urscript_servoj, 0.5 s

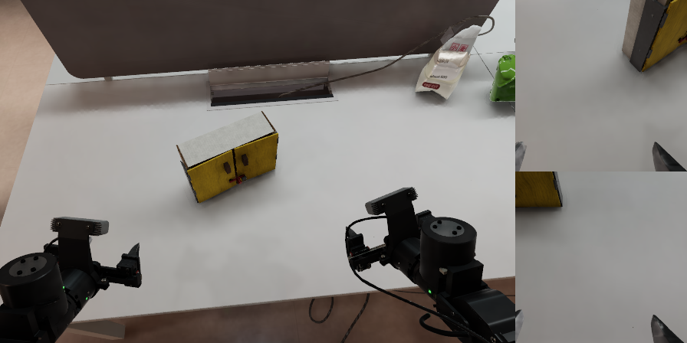R joints 10 73 49 -12 -4 -3, 376 -223 170, 76 21 -62, 26 -96 0, 87. L joints -6 68 46 -14 1 4, 364 251 176, 78 -15 -60, -19 -98 0, 87. Camera 164 0 748, 51 -3 -86, -6 -100 0
servoj([0.1780, 1.2698, 0.8499, -0.2109, -0.0712, -0.0531]) # right
rq_move(1) # right
servoj([-0.1044, 1.1849, 0.8048, -0.2361, 0.0237, 0.0638]) # left
rq_move(3) # left

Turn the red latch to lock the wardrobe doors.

rq_move(0) # right
servoj([-0.1048, 1.1921, 0.7965, -0.2285, 0.0408, 0.0773]) # left
rq_move(1) # left
